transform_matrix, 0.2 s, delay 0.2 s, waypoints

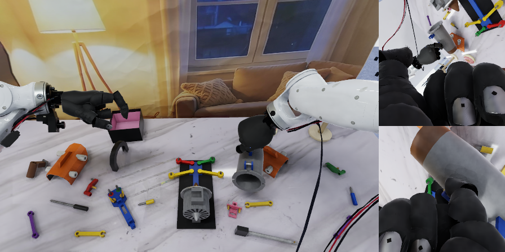R 532 -193 174, 16 -24 -96, -35 -92 17, 7, tips -48 -121 187, -38 -134 192, -50 -116 104, -25 -109 113, -14 -106 108. L 487 179 330, -47 -80 -36, 88 -43 -20, 43, tips -29 112 211, -14 155 213, -23 116 122, -2 109 119, 11 106 111. Camera 88 -19 703, 71 2 -70, 1 -100 -2
right matrix: 0.923 -0.350 0.163 0.532 -0.307 -0.921 -0.240 -0.193 0.234 0.171 -0.957 0.174; gripper: 0.007; thumb: -0.048 -0.121 0.187; index: -0.038 -0.134 0.192; middle: -0.050 -0.116 0.104; ring: -0.025 -0.109 0.113; little: -0.014 -0.106 0.108
left matrix: -0.003 0.882 -0.472 0.487 0.414 -0.428 -0.803 0.179 -0.910 -0.197 -0.363 0.330; gripper: 0.043; thumb: -0.029 0.112 0.211; index: -0.014 0.155 0.213; middle: -0.023 0.116 0.122; ring: -0.002 0.109 0.119; little: 0.011 0.106 0.111

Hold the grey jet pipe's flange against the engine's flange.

right matrix: 0.942 -0.240 0.234 0.551 -0.206 -0.965 -0.163 -0.143 0.266 0.106 -0.958 0.176; gripper: 0.000; index: -0.038 -0.135 0.192
left matrix: -0.001 0.883 -0.469 0.487 0.416 -0.426 -0.803 0.178 -0.909 -0.196 -0.367 0.330; gripper: 0.045; thumb: -0.028 0.113 0.211; index: -0.013 0.155 0.213
